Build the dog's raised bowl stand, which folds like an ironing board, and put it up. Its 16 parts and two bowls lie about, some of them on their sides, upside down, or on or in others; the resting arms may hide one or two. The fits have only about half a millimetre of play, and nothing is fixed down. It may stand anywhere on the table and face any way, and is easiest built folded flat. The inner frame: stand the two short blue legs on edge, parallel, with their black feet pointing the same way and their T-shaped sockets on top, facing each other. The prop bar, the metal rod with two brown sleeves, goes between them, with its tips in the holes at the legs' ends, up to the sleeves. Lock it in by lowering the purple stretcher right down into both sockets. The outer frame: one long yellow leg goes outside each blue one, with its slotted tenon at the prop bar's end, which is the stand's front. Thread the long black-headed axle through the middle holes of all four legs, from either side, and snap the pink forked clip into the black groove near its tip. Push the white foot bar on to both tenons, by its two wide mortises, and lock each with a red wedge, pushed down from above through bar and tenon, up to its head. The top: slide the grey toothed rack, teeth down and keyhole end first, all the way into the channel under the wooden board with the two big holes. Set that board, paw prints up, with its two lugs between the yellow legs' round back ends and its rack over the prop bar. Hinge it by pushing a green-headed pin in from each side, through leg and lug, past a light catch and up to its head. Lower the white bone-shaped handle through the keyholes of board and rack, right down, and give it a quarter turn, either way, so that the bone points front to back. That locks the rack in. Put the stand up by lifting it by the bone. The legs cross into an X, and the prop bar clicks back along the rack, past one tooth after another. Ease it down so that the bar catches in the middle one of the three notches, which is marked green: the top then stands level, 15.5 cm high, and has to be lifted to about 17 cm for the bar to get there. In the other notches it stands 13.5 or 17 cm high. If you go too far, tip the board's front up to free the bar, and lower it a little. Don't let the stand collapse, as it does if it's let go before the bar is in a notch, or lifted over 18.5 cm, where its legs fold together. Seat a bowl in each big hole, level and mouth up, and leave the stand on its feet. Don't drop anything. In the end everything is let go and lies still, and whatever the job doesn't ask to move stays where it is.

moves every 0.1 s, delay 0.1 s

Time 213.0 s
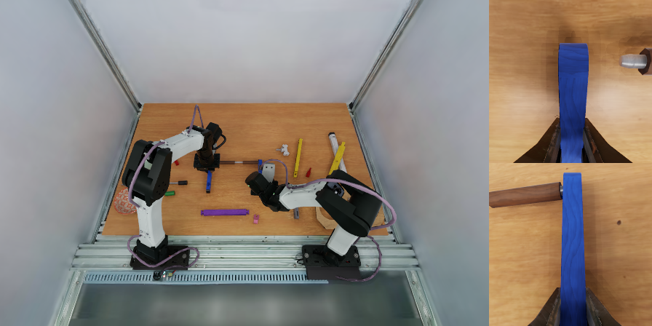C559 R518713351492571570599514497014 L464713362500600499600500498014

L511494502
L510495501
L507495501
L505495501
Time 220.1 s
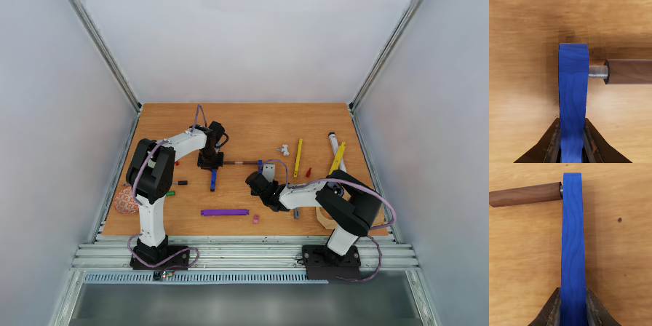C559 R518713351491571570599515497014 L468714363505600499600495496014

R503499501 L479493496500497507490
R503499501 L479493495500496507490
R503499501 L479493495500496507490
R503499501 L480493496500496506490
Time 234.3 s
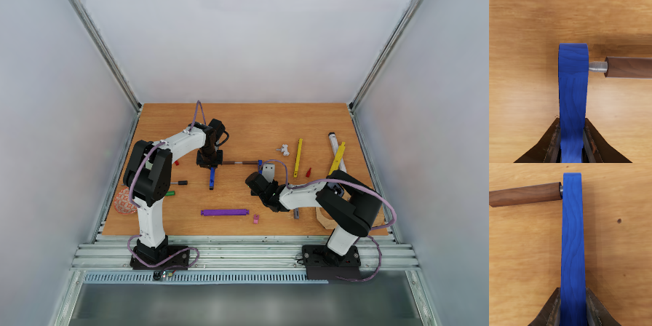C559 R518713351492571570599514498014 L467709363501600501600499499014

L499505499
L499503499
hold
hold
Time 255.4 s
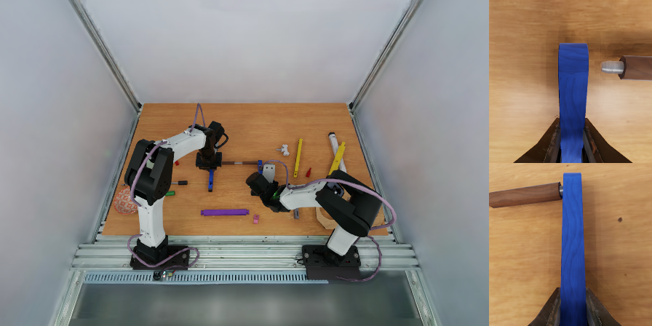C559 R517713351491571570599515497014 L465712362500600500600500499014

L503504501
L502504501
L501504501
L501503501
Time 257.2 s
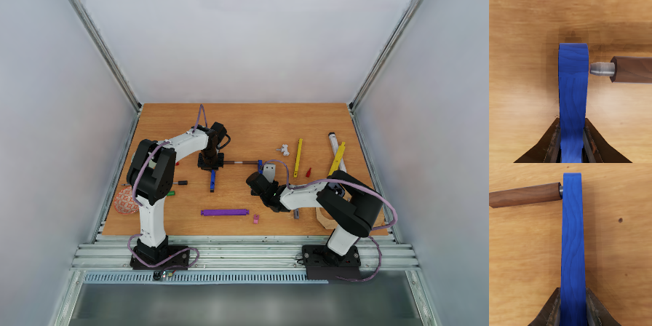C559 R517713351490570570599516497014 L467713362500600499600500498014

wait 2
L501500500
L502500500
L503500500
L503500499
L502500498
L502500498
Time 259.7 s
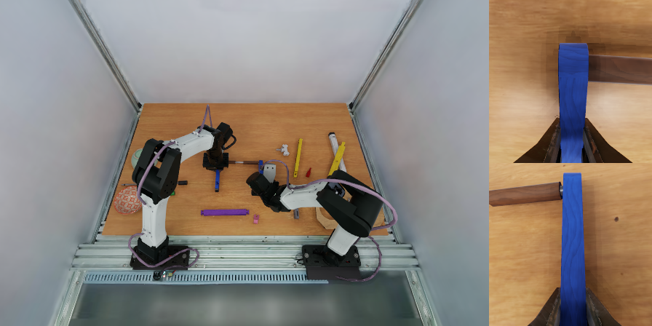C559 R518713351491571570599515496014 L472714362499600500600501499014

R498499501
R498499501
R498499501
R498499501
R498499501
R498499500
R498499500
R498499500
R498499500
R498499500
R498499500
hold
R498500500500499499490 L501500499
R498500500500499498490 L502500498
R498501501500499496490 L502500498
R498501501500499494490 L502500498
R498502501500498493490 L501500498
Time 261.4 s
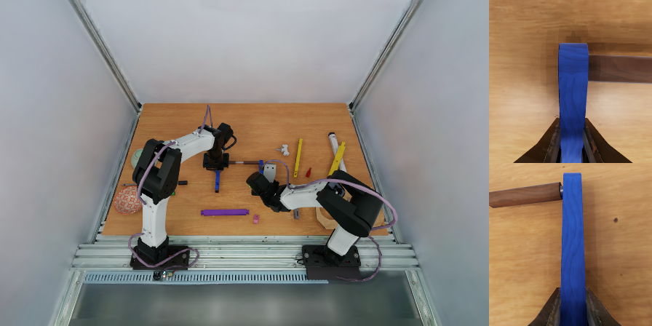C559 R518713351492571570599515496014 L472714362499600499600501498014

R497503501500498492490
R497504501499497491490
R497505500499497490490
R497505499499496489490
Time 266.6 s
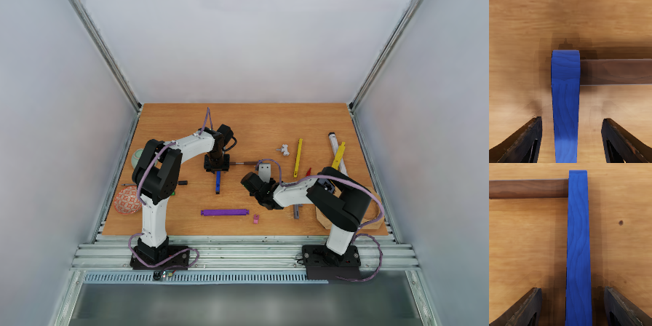C559 R518716352500572569600501500046 L473715362502600501600498500046

R503500500 L497501496
R503500500 L497501496
R503489500 L497490497
R503479500 L497480498
R503468500 L497469499
R501457501 L498457503
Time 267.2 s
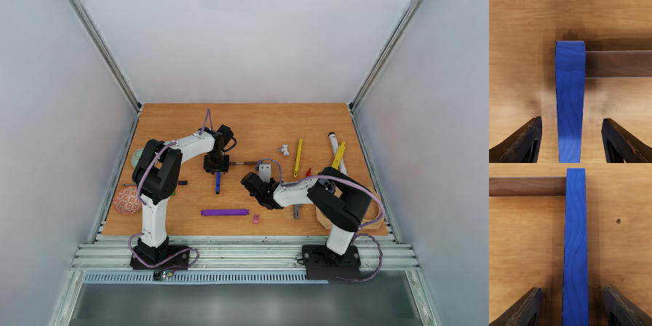C559 R519716351502574568600497500046 L472715360500600497600500500046

R491454499503498502505 L492447506
R484459494502495502505 L483442505503500499500
R483470489501493500500 L479444503503500499500
R482479487499489498500 L472445504503500499500
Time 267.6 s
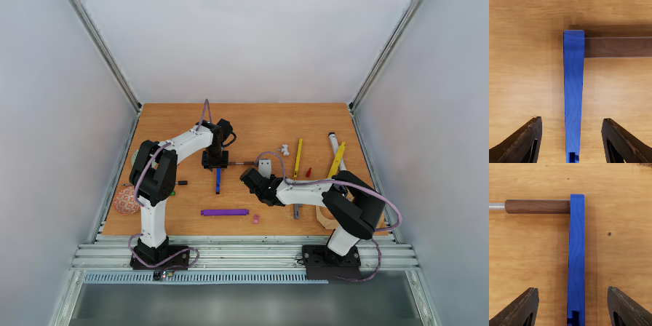C559 R517707350500573568600498502050 L471705360500600497600500499046

R483482488499486498500 L468448503
R481481489499484499500 L466448502
R483480493500487501500 L475458502
R478480491499484501500 L485468502503501500500
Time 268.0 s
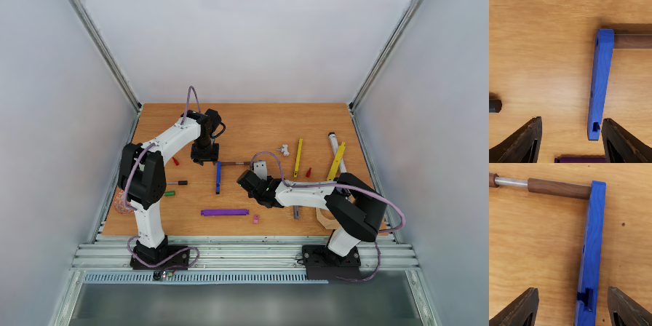C559 R514706345496577564598492515050 L462693361500600497600500501046

R474481489498480500500 L493479500503501500500
R469481485497476499500 L497484501
R467481482497473498500 L498484503504501499500
R467481481496472498500 L498484504504501499500
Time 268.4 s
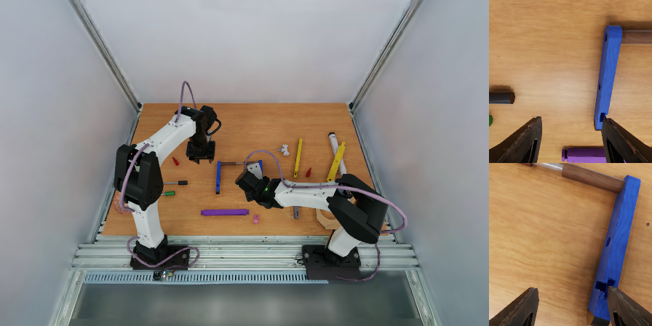C559 R510706342490580559595489531050 L461692360500600496600500500046

R468482481496472498500 L499485504504501499500
R468483480496472498500 L499487504504500499500
R469485479495472498500 L498493503
R469487478495471497500 L498499501
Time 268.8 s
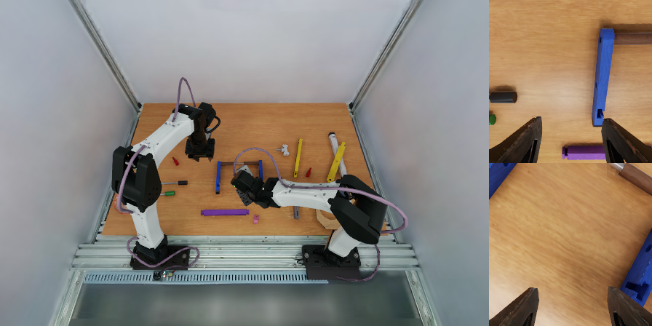C559 R502705337480585549583488554050 L461688361501600500600499499046

R469490478494471496500 L498503501
R470493478494471495500 L498503501
R471497476494471494500 L499503501
R473497475493471494500 L499503501
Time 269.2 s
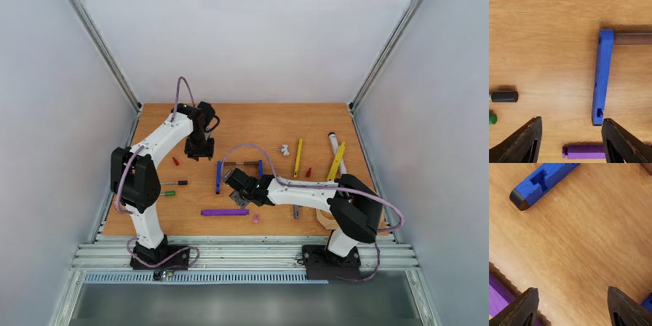C559 R494703331473589536564488576050 L461687361501600500600499499046

R473496475493471495500 L500503501
R473495475493471495500 L500503501
R474496474493471495500 L500503500
R481496479495478497500 L500503500
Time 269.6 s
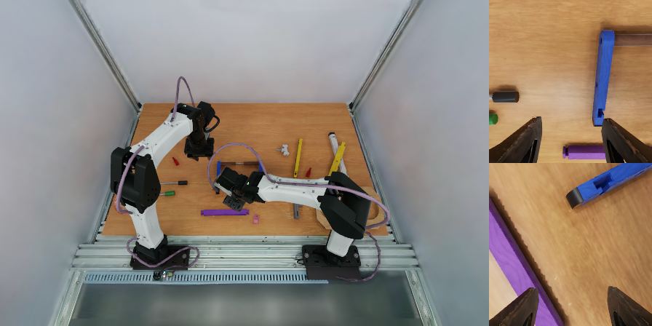C559 R487703326472593524545490589050 L461687361501600500600499499046

R483496480495479497500 L500503500
R485496482495481497500 L500503500
R482494483495481498500 L500503500
R485495485496486499500 L500503500
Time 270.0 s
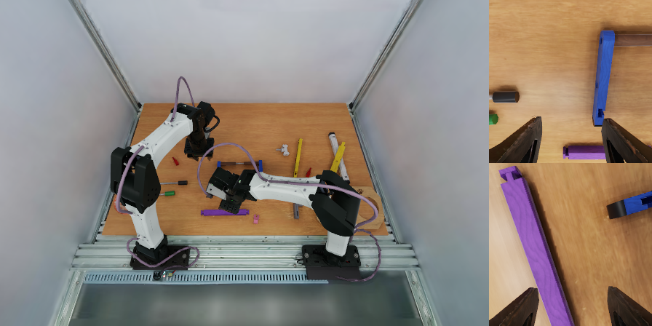C559 R482703321473595513525494597050 L461687361501600500600499499046

R489495486497487499500 L500503499
R490495487497489500500 L500503499
R488494488497489500500 L500503499
R486494488497489500500 L500503499
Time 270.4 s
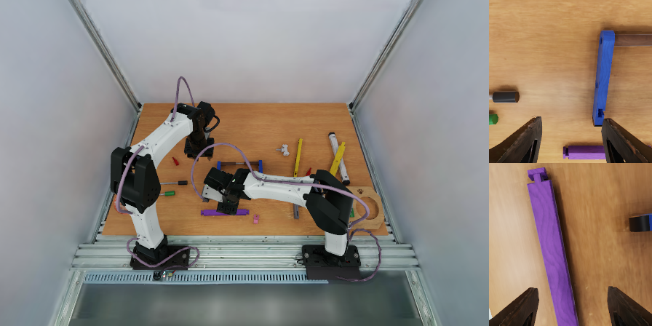C559 R481704319475596509516495599050 L461687361501600500600499499046

R486494488497489500500 L500503499
R487495488497489500500 L500502499
R491495490497492501500 L500502499
R493495492498494501500
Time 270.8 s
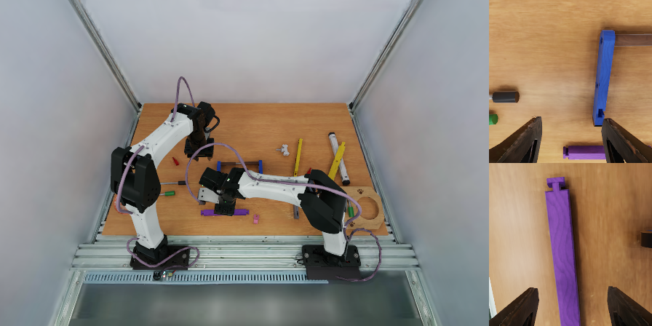C559 R478704317477597504507497600050 L461687361501600500600499499046

R495495493498496502500
R494494494499497502500
R493494495499498503500
R493494495499498503500
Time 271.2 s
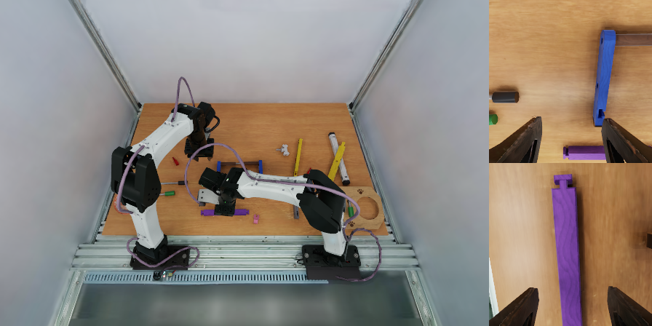C559 R479704316477597503505498600050 L461687361501600500600499499046

R493494496499498503500
R494495498
R496496499
R498498500
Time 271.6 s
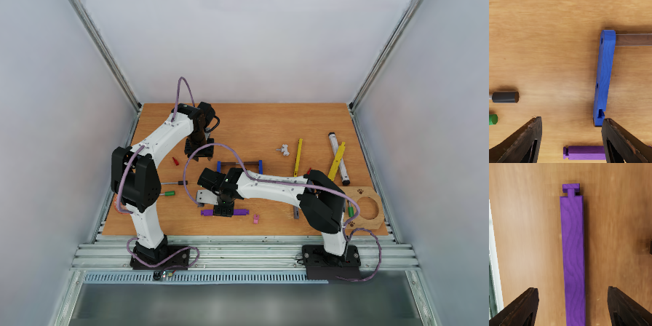C559 R477703315475597502504499600050 L461687361501600500600499499046

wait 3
R496510502500499500500
R493519502500497500500
R492522503500497501500
R491525503
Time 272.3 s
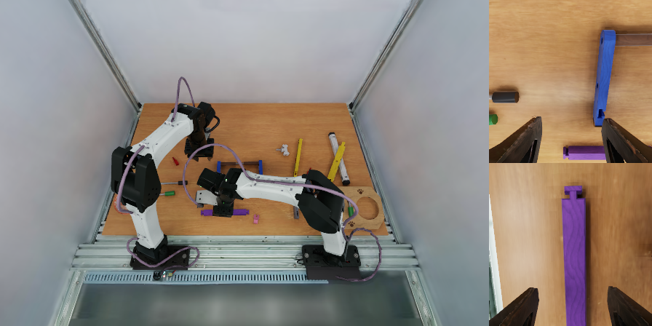C559 R477705315476597501502500600050 L461687361501600500600499499046

R491522503
R493521502
R496521501
R498520500
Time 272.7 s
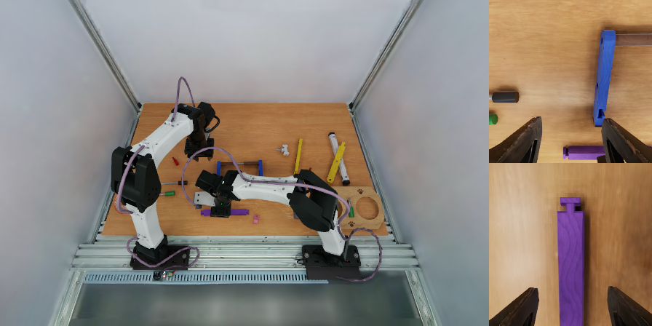C559 R474709316474597501501499600050 L461687361501600500600499499046

R500519499
R501520498
R502520498
R502522497
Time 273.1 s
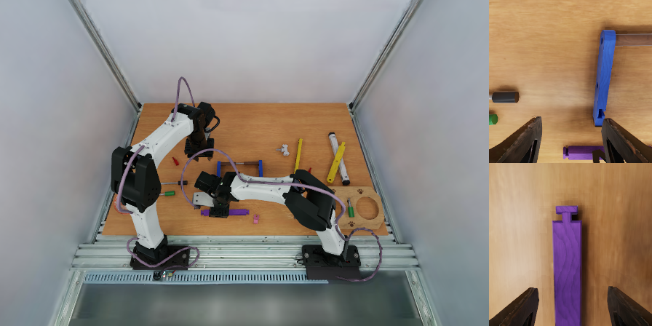C559 R472711317473596501501499600050 L461687361501600500600499499046

R504520497
R505518497
R506515497
R507513497
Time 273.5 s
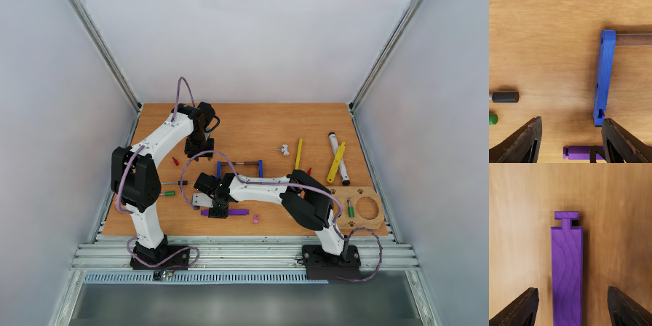C559 R471713317472596501500499600050 L461687361501600500600499499046

R507513497
R507514497
R507512497
R504508498
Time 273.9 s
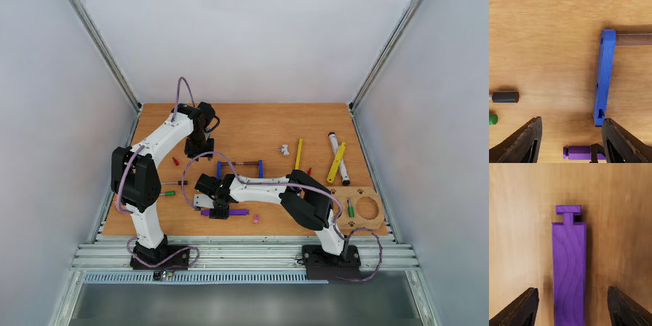C559 R472716316474597501500499600050 L461687361501600500600499499046

R501503500
hold
hold
hold
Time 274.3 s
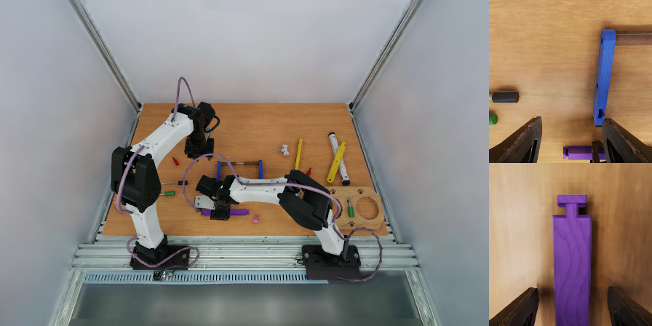C559 R473717316474597501500499600050 L461687361501600500600499499046

hold
R500499500500500500460
R500499500500500500460
R500499500500500500464
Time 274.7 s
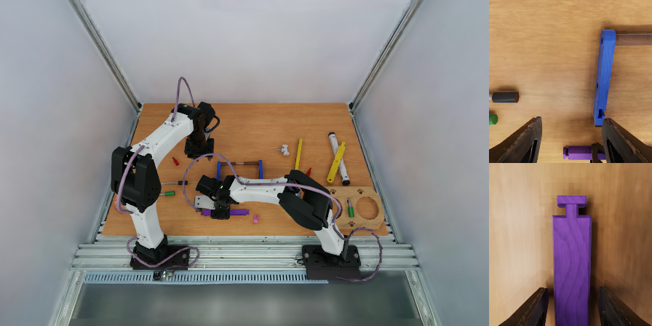C559 R473717316474597501500500600029 L461687361501600500600499499046

R500499500501500500480
R500499500501500500479
R500499501501500500479
R500488501
R500477500
R505467510
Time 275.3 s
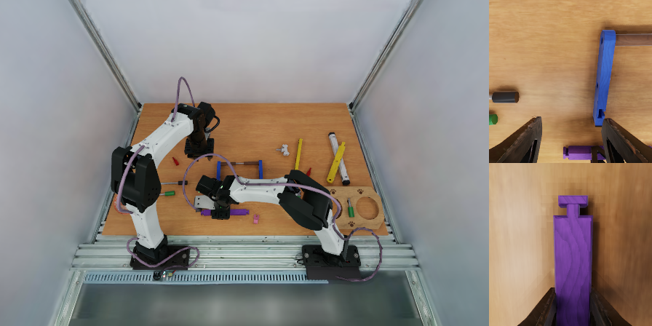C559 R473717316475597500500500600022 L461687361501600500600499499046

R509457520
R508456523
R512454533502500503490 L500490500
R516454539502500504490 L499480500
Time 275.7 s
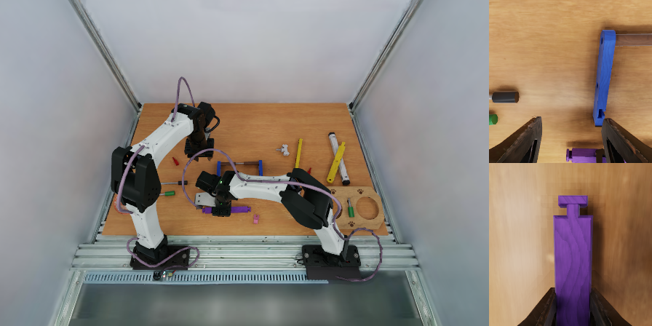C559 R476713319478598499501501600022 L461687361501600500600499499046

R518453542502499504490 L500470500
R513458532502499505490 L500473501
R513459531502498505490 L500469499503501500500
R514460532502497505490 L499465496505501501500
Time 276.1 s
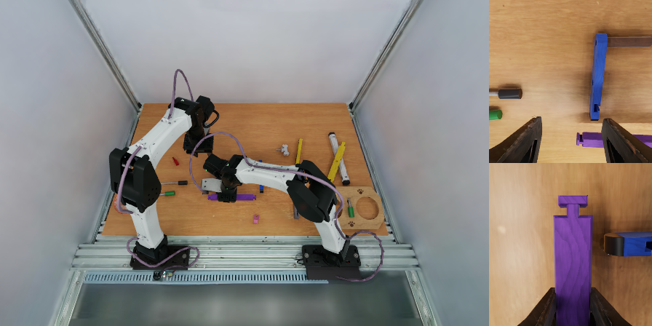C559 R481708330479598500504501600022 L461681362501600501600499499046

R516459538502497505490 L499454497509501501500
R513463533503498505490 L499459499509501500500
R513481527502498503490 L499453495512501500500
R512498519501497502490 L498447492515502500500
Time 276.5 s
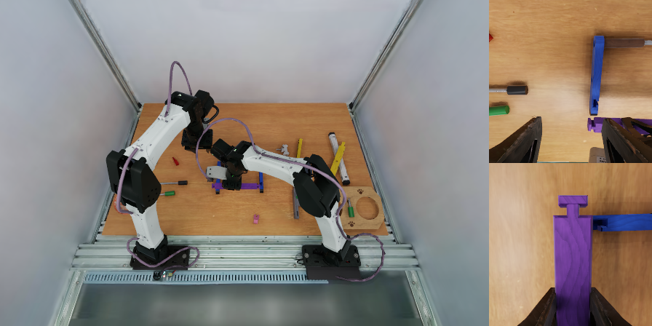C559 R485703339476597501504500600022 L461674362500600505600500499046

R510507518501497502490 L498440491518502500500
R507507515501497502490 L499451480522502499500
R507506512 L499469468524501499500
R504503506 L498486465521501499500
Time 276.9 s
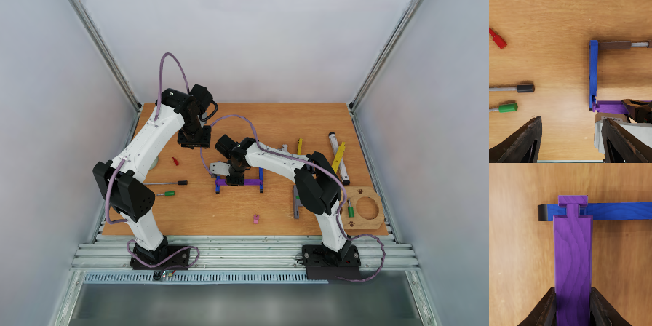C559 R487704343476597501502499600022 L461663358499598517600501496046

R502500503 L509494471522500498500
R501499503 L520497482524499497500
R502499503 L526503483523498498500
R502499503 L532500482523498497500
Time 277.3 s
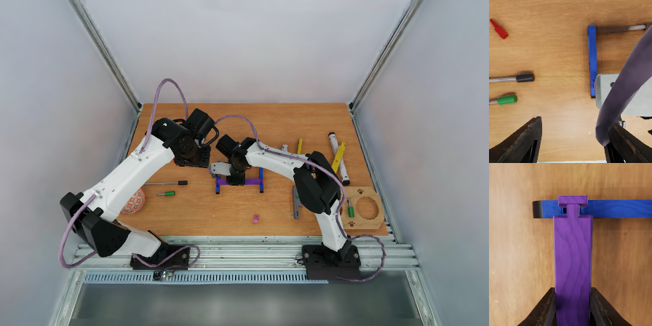C559 R487705344475597501500499600022 L464665342499594534599504490046

R502499502 L532493485525496496500
R501498502 L532490486525495495500
R500498501 L532490486525495495500
R500498500 L531491485524494495500
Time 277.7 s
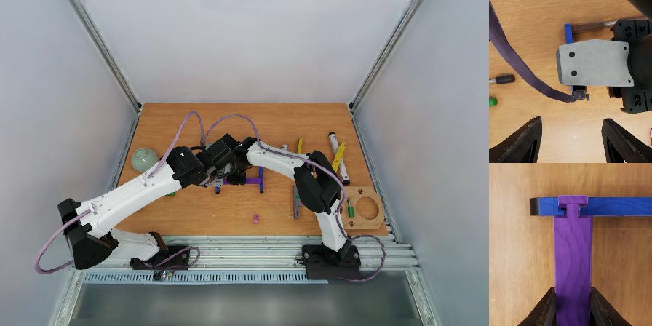C559 R488705344475597501500499600022 L475667333501587549599506487046

L531491485524494495500
L530496485524494494500
L530503486524494495500
L528510487523494496500
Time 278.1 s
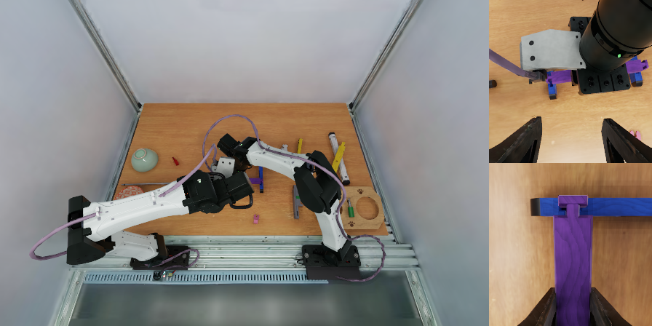C559 R487705344475597501500499600022 L485667325504578563599506486046

L525517491523494496500
L520523495524495495500
L516526498523495495500
L512529502523497494500
